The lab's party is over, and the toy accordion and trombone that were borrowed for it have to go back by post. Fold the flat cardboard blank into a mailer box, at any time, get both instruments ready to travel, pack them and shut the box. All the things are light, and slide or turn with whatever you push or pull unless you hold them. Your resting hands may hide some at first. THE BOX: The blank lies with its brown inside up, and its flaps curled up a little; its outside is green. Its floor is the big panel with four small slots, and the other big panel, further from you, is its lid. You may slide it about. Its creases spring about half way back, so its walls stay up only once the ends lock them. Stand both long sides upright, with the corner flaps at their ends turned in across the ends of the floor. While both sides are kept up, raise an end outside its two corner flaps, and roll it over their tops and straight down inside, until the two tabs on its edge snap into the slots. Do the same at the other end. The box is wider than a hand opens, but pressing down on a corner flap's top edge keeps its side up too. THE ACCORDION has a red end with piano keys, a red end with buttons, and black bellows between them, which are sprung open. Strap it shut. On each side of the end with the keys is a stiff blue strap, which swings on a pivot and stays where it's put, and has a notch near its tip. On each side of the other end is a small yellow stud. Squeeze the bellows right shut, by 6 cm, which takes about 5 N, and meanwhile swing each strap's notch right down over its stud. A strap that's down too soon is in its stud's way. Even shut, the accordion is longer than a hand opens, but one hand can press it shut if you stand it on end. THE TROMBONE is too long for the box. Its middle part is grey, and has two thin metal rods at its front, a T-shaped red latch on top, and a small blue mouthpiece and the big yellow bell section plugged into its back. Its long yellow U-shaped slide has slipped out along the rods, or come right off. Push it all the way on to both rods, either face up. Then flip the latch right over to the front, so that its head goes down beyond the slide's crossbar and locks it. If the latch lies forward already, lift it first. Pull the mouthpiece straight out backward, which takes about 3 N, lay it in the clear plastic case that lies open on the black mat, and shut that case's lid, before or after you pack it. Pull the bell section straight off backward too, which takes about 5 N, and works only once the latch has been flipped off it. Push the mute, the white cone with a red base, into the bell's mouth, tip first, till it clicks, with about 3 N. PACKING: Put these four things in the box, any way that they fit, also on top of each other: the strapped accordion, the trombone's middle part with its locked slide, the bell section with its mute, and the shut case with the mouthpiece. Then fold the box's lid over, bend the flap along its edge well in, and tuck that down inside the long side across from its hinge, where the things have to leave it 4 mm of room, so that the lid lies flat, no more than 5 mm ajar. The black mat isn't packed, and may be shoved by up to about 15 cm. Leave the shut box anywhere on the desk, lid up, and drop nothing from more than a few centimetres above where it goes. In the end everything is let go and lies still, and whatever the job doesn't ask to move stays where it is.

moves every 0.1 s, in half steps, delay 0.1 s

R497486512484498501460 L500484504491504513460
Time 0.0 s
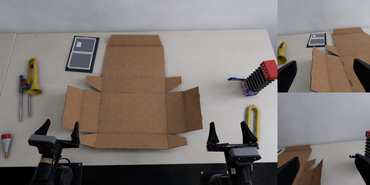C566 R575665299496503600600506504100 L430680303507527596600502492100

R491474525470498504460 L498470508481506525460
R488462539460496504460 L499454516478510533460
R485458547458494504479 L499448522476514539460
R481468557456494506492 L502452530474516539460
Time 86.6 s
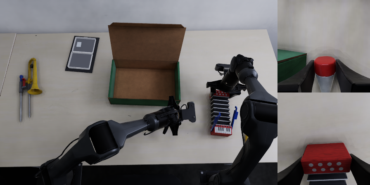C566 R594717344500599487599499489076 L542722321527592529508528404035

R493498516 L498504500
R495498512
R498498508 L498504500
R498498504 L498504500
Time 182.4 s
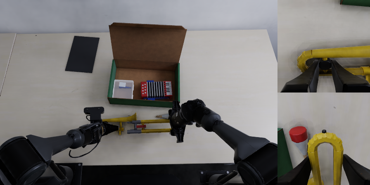C566 R533707309481598501504501400055 L459722308498595532600500505022

R479452557
R481456557498500500490
R483462563
R486466571500502498490
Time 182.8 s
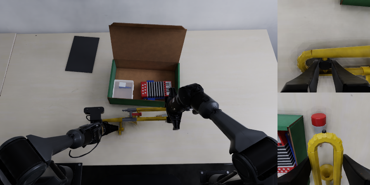C566 R528699319479598501504502400055 L458722308498595532600500506022

R488472571
R492486575500506496490
R494498580500508494490
R498506578500510494490
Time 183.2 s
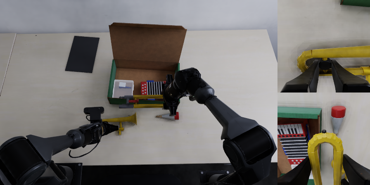C566 R526695330479598502502503400055 L458722308498595532600500506022

R496516578500510494490
R494524578500512494490
R492526575502512496490
R497518548500508496490
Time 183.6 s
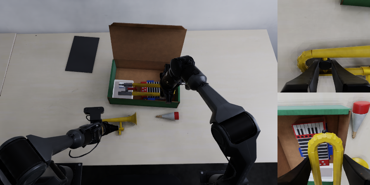C566 R524698343480598504497503400055 L458722308498595532600500506022

R503524522498504496490
R506532508496502496490
R508538504496502494490
R508540502496502494490
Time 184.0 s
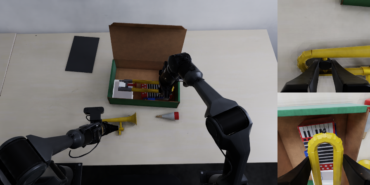C566 R524702347481598503494502400055 L458722308498595532600500506022

R508536502
R506524504
R506520504
R506520504
